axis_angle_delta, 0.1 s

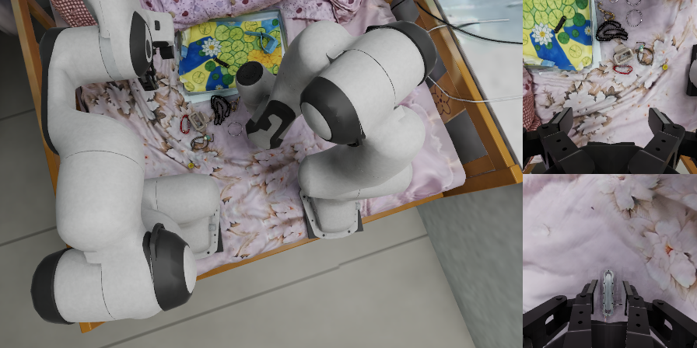R 239 -66 52, -11 -15 -98, -80 60 0, 28. L 335 220 339, -1 2 -100, -100 3 1, 85. Camera -102 9 1214, 15 -2 -99, -14 -99 0

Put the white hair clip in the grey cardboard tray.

right position: 0.6 0.4 0.0; rotation: 0.68 -0.71 0.19 1.0; gripper: 2.8
